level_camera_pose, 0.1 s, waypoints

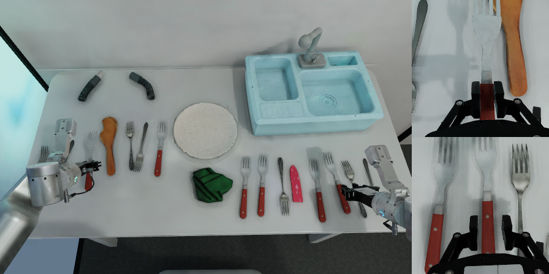R 403 785 240, -6 85 53, 99 -1 11, 25. L -342 779 310, -7 85 52, 99 1 13, 14. Camera 851, 0 89 45, 100 0 0
R601696310494585553599499511025 L414695327493585552599501513014

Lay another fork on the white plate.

R600706314493585553599500512026 L427695333493585552599499514000
